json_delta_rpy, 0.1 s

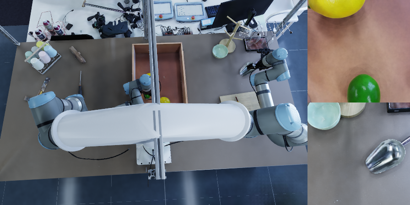R 490 -787 241, 17 5 -99, -3 -100 -5, 88. L 399 23 60, 0 0 -100, -41 -91 0, 88. Camera -170 -5 1633, 31 -1 -95, -6 -100 0

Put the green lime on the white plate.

{"left": {"position": {"x": 0.0, "y": 0.0, "z": -3.0}}}
